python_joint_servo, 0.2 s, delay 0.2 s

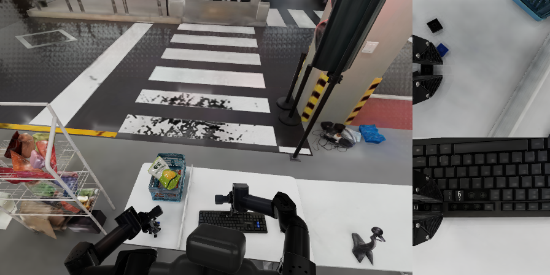R joints -73 -22 106 -76 -22 49 42, 479 -129 44, 4 0 -100, 100 4 4, 16. L joints -7 62 -35 -100 18 39 -35, 356 343 20, 19 -29 -94, -84 -55 0, 15. Camera -101 31 1332, 69 3 -72, 6 -100 2
right.servo_j([-1.279, -0.383, 1.846, -1.320, -0.383, 0.852, 0.728])
right.gripper.move(0.016)
left.servo_j([-0.121, 1.082, -0.605, -1.746, 0.307, 0.682, -0.613])
left.gripper.move(0.015)

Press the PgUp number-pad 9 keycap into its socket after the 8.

right.servo_j([-1.268, -0.367, 1.851, -1.282, -0.380, 0.828, 0.728])
right.gripper.move(0.017)
left.gripper.move(0.006)
